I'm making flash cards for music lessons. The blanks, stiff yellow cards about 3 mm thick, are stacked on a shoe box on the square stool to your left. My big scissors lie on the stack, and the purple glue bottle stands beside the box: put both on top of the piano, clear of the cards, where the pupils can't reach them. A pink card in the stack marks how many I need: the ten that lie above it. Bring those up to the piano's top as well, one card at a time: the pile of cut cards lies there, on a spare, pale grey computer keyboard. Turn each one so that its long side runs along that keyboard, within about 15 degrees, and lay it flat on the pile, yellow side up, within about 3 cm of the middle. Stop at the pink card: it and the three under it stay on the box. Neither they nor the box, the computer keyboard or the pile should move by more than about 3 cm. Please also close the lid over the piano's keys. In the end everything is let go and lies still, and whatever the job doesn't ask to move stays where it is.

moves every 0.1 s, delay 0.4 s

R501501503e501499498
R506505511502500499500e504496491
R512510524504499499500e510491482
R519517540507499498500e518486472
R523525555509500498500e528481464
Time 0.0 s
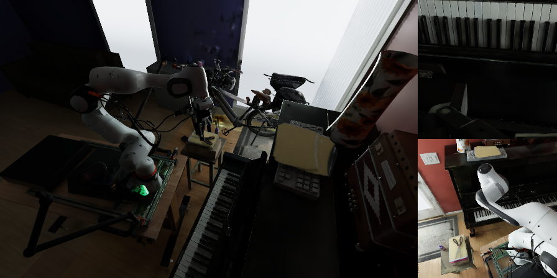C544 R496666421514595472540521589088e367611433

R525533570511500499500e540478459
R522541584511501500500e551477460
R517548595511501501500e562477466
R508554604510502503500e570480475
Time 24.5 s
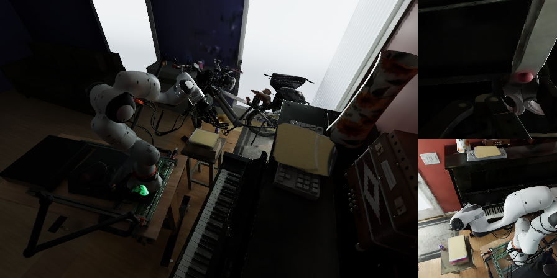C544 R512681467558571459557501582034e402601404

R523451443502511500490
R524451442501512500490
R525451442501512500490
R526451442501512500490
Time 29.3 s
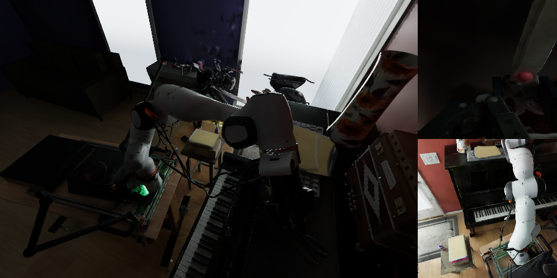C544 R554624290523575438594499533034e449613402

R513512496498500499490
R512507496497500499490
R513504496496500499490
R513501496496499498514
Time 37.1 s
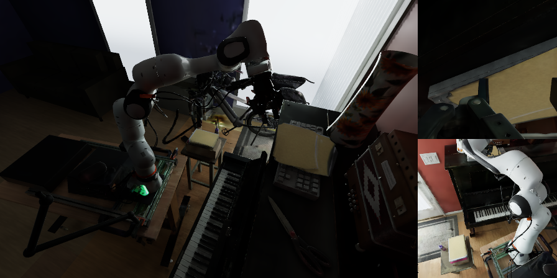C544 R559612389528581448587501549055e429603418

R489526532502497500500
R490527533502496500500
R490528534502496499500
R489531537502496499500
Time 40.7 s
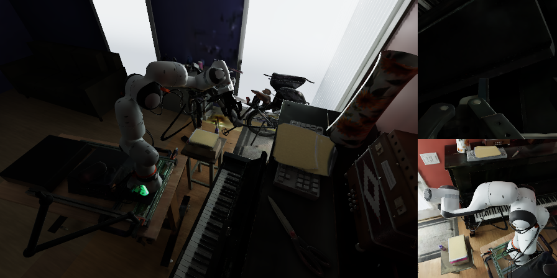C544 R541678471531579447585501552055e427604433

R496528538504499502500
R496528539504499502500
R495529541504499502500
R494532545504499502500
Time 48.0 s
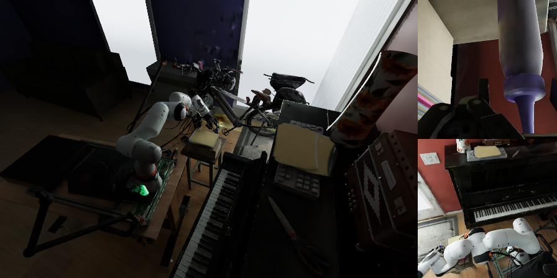C544 R518777561556573460558501582055e437673491

R501500500499500499490
R501500500499500499491
R501500500499500499491
R500500499499500500491
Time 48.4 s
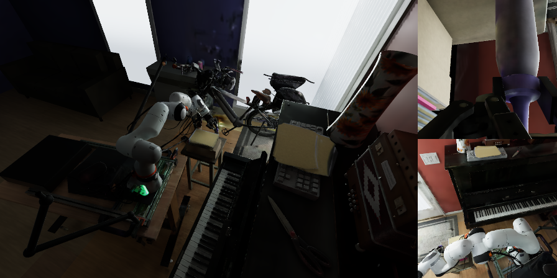C544 R518777562556573460558501582033e437673491

hold
hold
hold
hold
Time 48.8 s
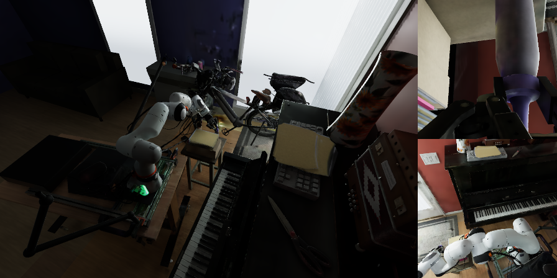C544 R519777562556572460558500582032e437674491

R499500498
R499499498
R499495498
R499490498
R499478498
R499467499
R498454499
R497444498
R495440496
R494441493
R493457491
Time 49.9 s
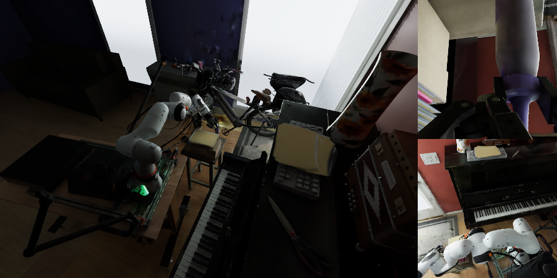C544 R519774562557572460557501582032e437672491

R492473489
R491486489
R491493489
R492494491
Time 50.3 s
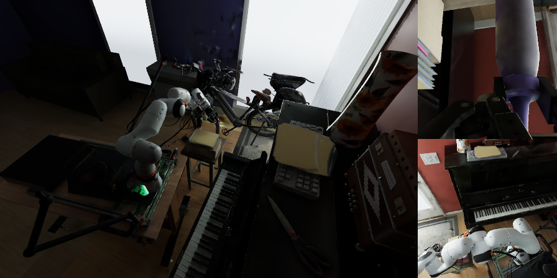C544 R521760564558571460557500582032e436666490

R493492492
R494492493
R494495493
R495500494
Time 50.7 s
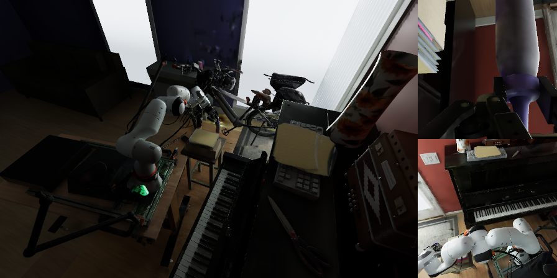C544 R520756564557571460557500582032e436662489

R497504495
R499506498
R500505501
R501503503
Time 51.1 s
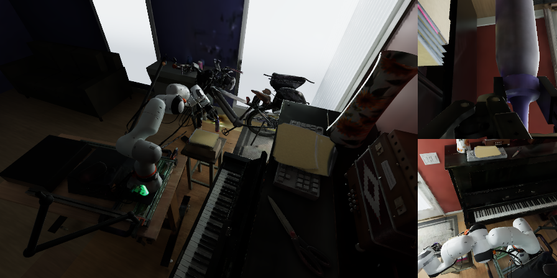C544 R519753563557572460558501582032e435659489

R502502504
R502502505
R502501504
R502501503
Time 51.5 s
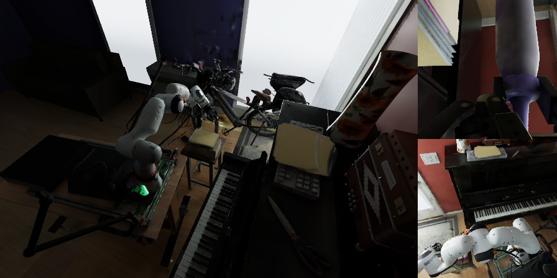C544 R518754561556572458558502582032e435657488

R502501502
R502501502
R502501502
R502501501
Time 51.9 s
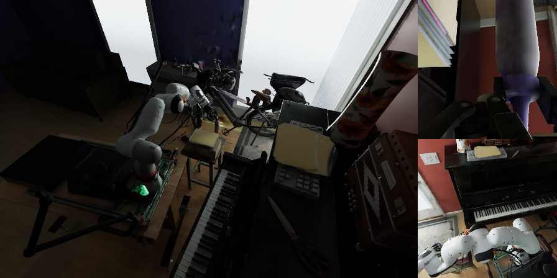C544 R518754561556572459557502582032e435657488

R502501501
R502501501
R502501501
R502501501
R501501501
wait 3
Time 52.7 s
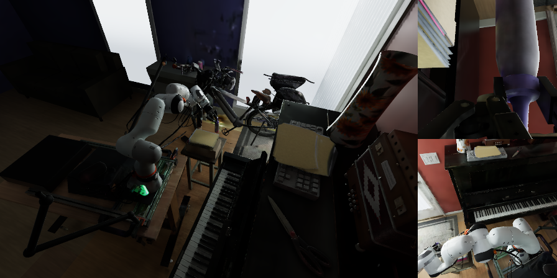C544 R518754562556572459558501582032e435657488

hold
hold
R509479493501494501490
R518458487501488501490
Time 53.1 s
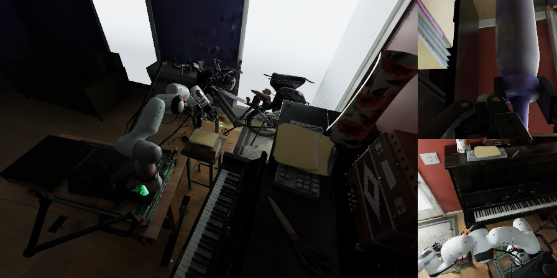C544 R519755562556572459558501582032e435658488

R526438477501484502490
R527426466500483503490
R523423456499485503490
R518426451498487502490
R513432447497489502490
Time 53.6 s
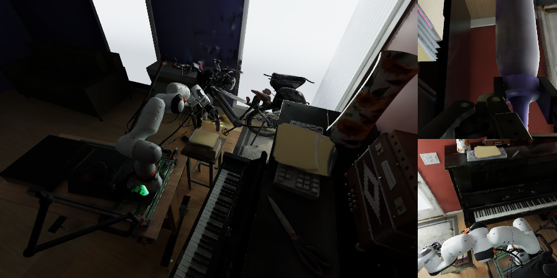C544 R522750563558573464553499585032e436654486

R511436447497491501490
R511438447498492501490
R513439447498493500490
R514439447498493500490
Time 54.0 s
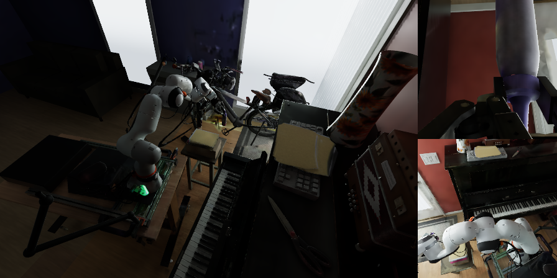C544 R534728555562574472543498590032e438637476

R514439447498493500490
R514439448498493500490
R514440449498493500490
R515440450498493500490
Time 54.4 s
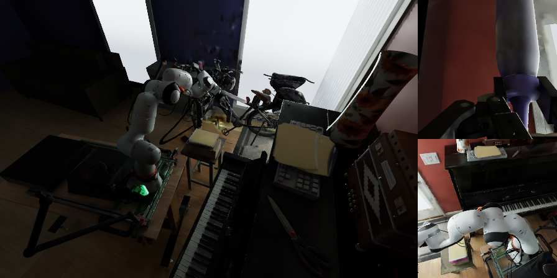C544 R542708543563573474539499592032e436624465

R515441451498493500490
R515442452498494500490
R515443453498494500490
R514444455499494501490
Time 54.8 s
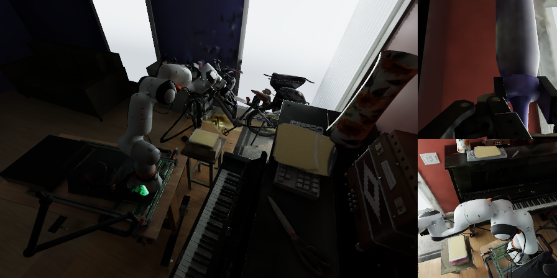C544 R550689530565572476536499593032e434615454

R515445456499494502490
R516444457500494502490
R518443458500494501490
R520442460499494501490
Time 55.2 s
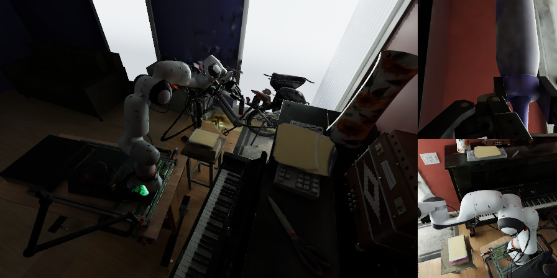C544 R558669517568570477532499595032e432610445

R520442461499494500490
R521442462499494500490
R522443461499495501490
R522442461499495501490
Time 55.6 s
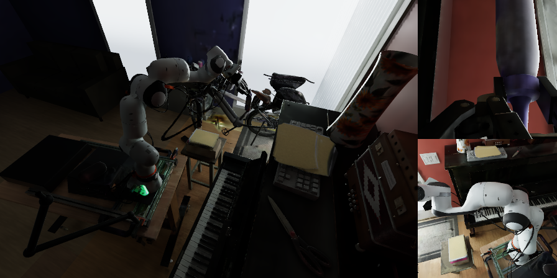C544 R565651504569570479529500596032e430606438

R523442461499495501490
R523443460498496501490
R524444460498496501490
R527448457497496501490
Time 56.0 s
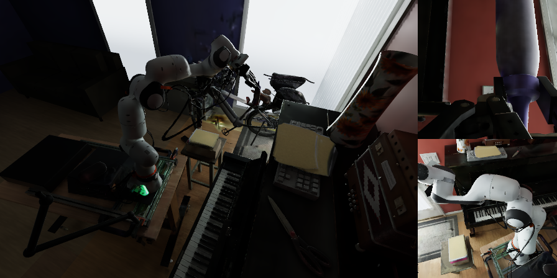C544 R573632492571569483525499597032e430605434

R531453454497496501490
R531466455497496501490
R530477458497496501490
R528485461498496501490
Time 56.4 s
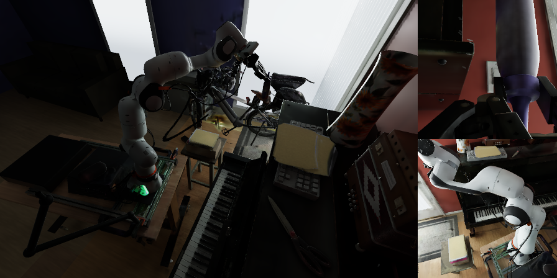C544 R580613479572568486521498598032e433606432

R520491473498497501490
R519494471498497501490
R520495469498496500490
R522495462499496500490
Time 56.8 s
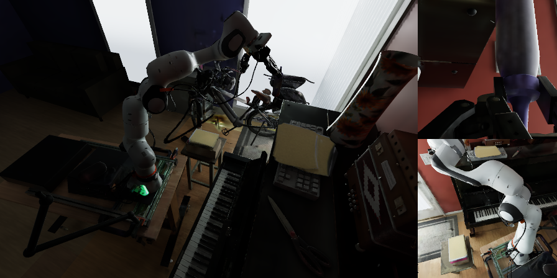C544 R588602465573567488517499598032e438608431

R519496468499497500490
R521495467499496499490
R523495467499496498490
R526495462499495498490
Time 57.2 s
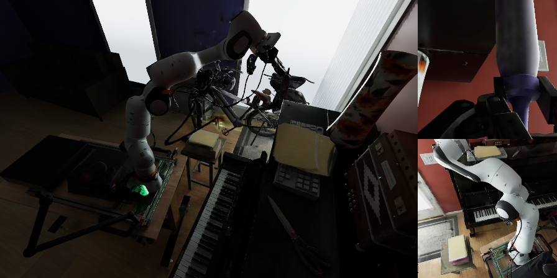C544 R593600456573567489515500599032e442610430

R522496469499496498490
R516507480499497501490
R509517493499498504490
R505522501500498506490
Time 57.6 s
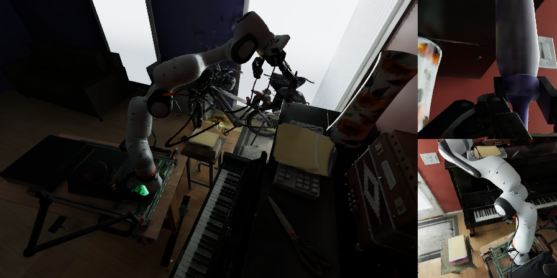C544 R598599445573567491512499599032e446611428

R502523502500499507490
R500519500500499506490
R499514498500499504490
R498510498500499503490
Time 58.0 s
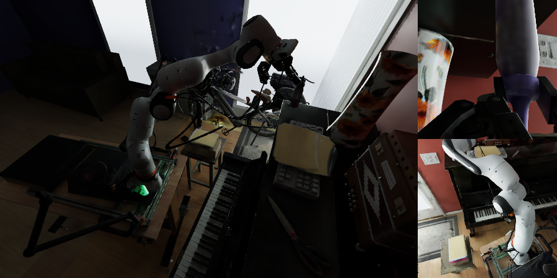C544 R602601438573568492511500599032e450613427

R497508498
R497506498500499502514
R497506498500499502511
R497506498500499502511
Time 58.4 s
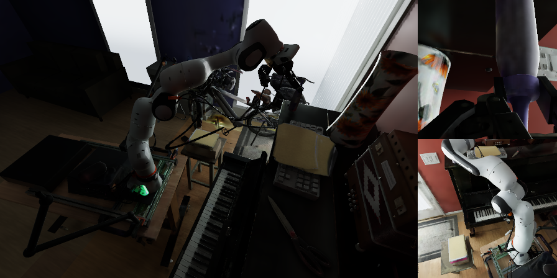C544 R603606439570571492511501599032e451614428

R497506498
R497506498
R497506498
R497504498
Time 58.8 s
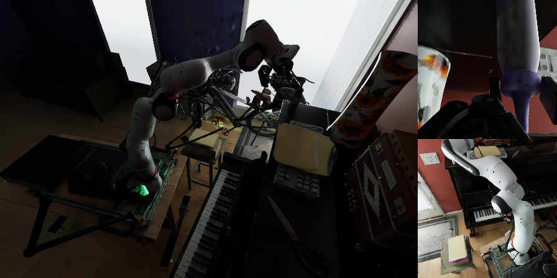C544 R604606439570571492511501599041e451614428

R496503499
R496501500
R496500500
R496499501
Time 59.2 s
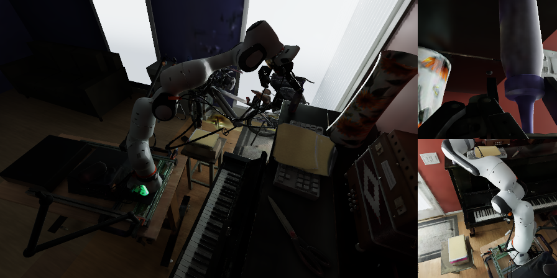C544 R604607439569571492510501599043e451614427

R497499500501500501512
R498500500501500500512
R500500500500500500510
hold
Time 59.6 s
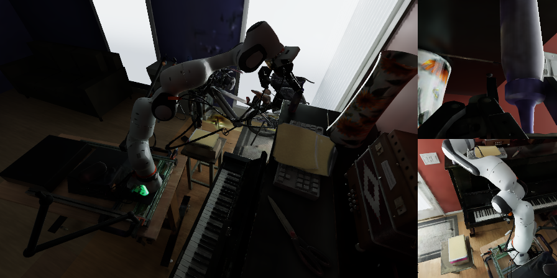C544 R603608438569572493510501600043e451614427

hold
hold
hold
hold
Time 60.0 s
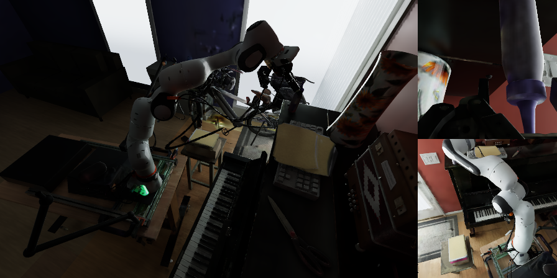C544 R602608438569572493510500600055e450614427

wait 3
R497495500
R493491500
R484481501500500498500
R475472502
R462474503499500497525
R453481503499500498525
R452490504499501498523
R456500504501501498522
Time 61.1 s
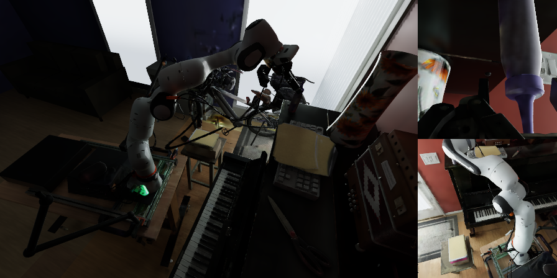C544 R601605439569572494509500600055e449613427

R462508503501501498513
R468513502501502498509
R474513501501502498500
R478511501501502497500
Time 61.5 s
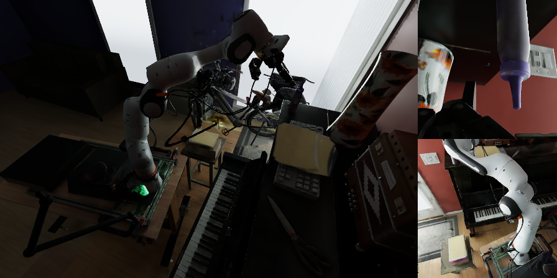C544 R591598440571570493508502600078e439607424

R482508501501501497500
R484506500501501497500
R486505500502502497500
R487504500501502497500
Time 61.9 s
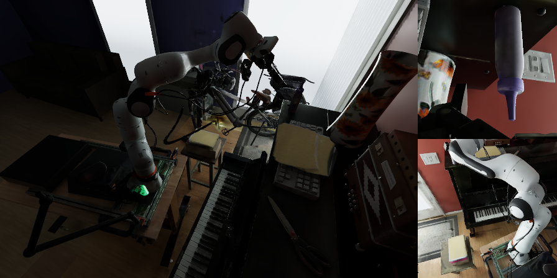C544 R582600441571570493508502600088e428603421

R488504500501502497500
R491503500501502498500
R494501499501502498500
R497500499501502498500
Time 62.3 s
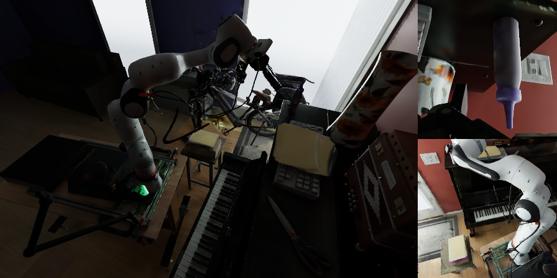C544 R578601441572569493508502600088e423601418

R499500499501502498500
R500499499501502497500
R500499499501502497500
hold
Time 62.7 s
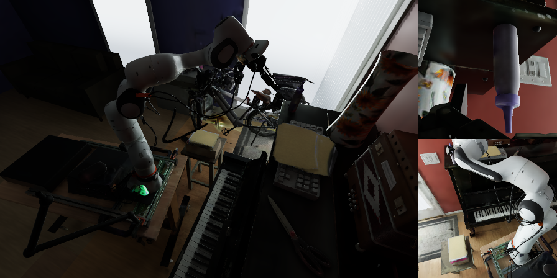C544 R576602441572569493507502600088e420601417

hold
hold
hold
hold
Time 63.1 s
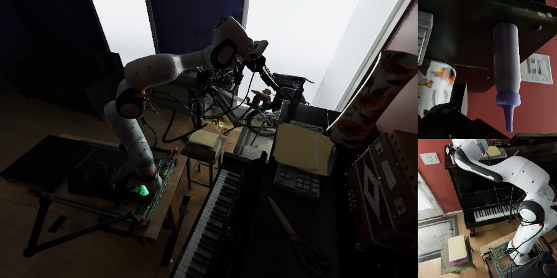C544 R576602441573568493508501600088e419601417

hold
hold
hold
hold
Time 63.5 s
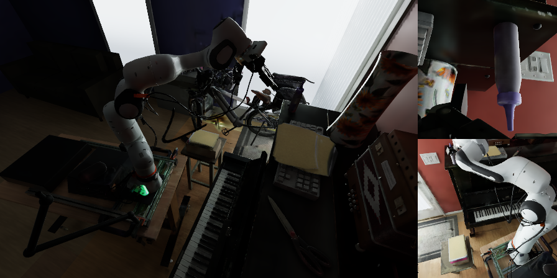C544 R575602441574567493509500600088e418600416

R502506505499499501500e503500502
R504522516495495504500e506501505
R506549534489488507500e510502510
R508579553483480511500e516503516
R506610568478472515500e522505521
R500636576474466518500e527507524
R500602552481474514500e522506518
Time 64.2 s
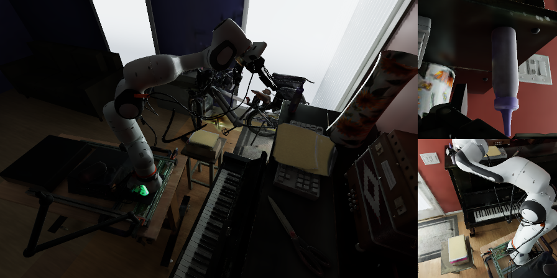C544 R575605443573569493507502600088e419601417

R490614552480470515500e524508518
R475629553478464518500e525509518
R477600540483471514500e518507513
R462620546483466517500e523509514
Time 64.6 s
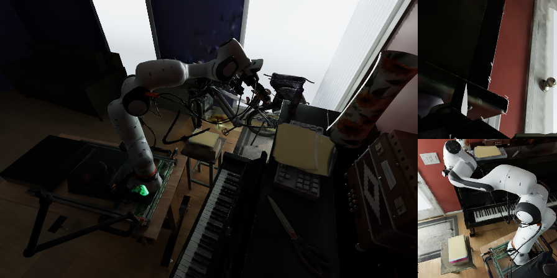C544 R575637464562578496479521595088e424602422

R446633546483460520500e526511514
R456602532487468516500e520509510
R442612533488464518500e523511511
R427615531489460519500e525513510
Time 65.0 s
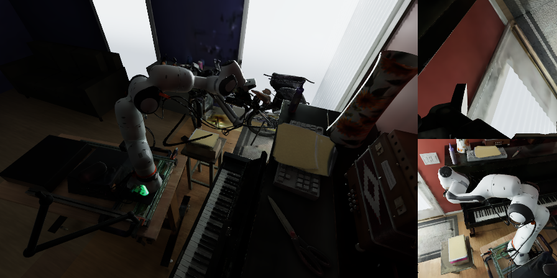C544 R567673481549587497447533578088e430604427

R442586522493469515500e519510506
R430589521495467517500e521511506
R422584518496465517500e521512505
R411583517497463519500e522512504
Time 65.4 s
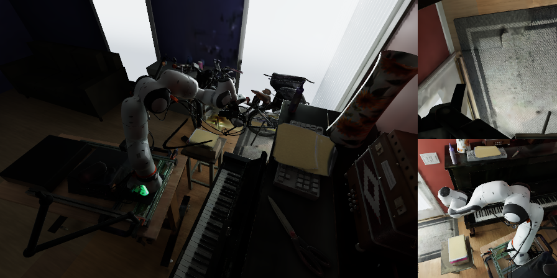C544 R549709494533594498418530548088e436607432

R412574515498466518500e521512503
R429556511500473515500e519511501
R454534506502481510500e514508499
R480516503502489506500e509504497
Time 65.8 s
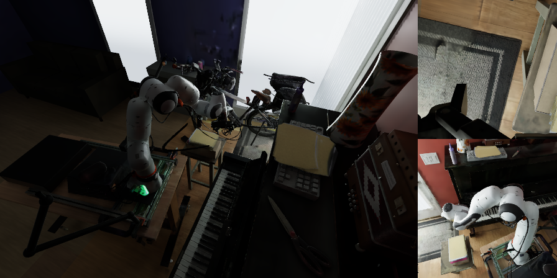C544 R525738501516599498402516513088e442610434

R496504500502495503500
R504499501502498502500
R505498501
R504498502
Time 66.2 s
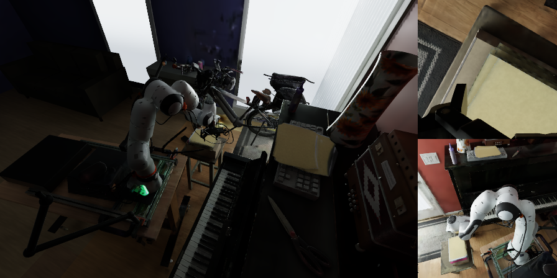C544 R502756505502600498401502486088e446613436

R504498502
R503498503
R502499503
R502499503
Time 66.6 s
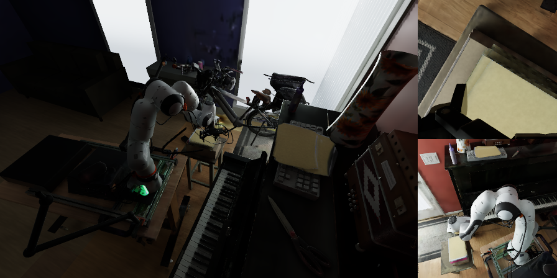C544 R501757504501600498401501483088e447613436

R501500503
R500501503
R500501502
hold
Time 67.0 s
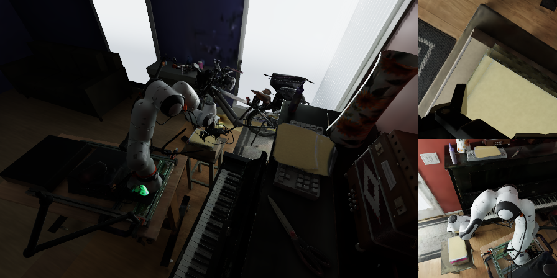C544 R502756504500600499401500483088e447613435

hold
hold
hold
hold
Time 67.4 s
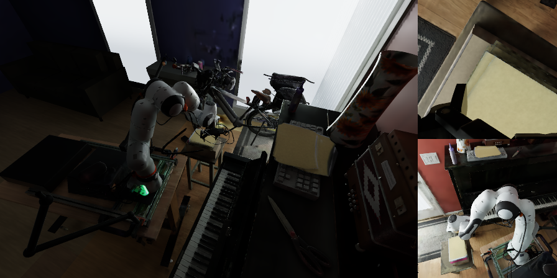C544 R502756505500600500401500483088e447614435

R495513503e506505505
R483538510e518517515
R477551513e523523521
R481544511e520520519
R489529506
R500512501500502497500
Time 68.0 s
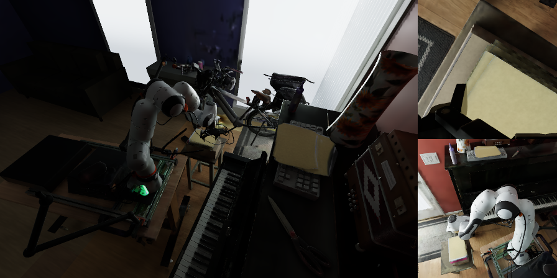C544 R501758505499600500401499483088e449615436

R506501500500502496500
R507498499500501496500
R503498500
hold
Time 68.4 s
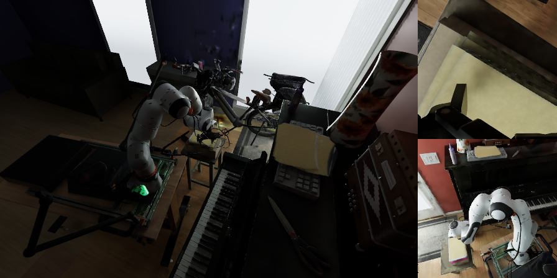C544 R494770508497600500402497483088e454620440

hold
R499499498
R499498498
R499498497
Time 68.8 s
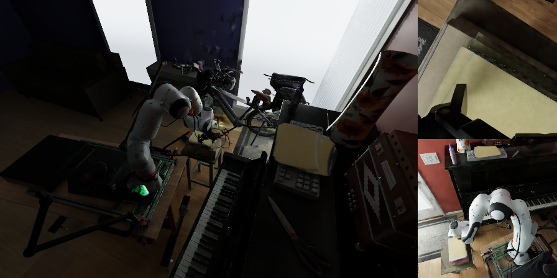C544 R496770509500600500401500484088e454620441

R499499498
R498499498
R498500497
R498500498
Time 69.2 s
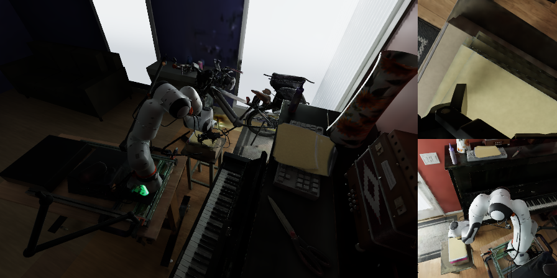C544 R496770509500600500401500484088e454620441

R499500498
hold
hold
hold
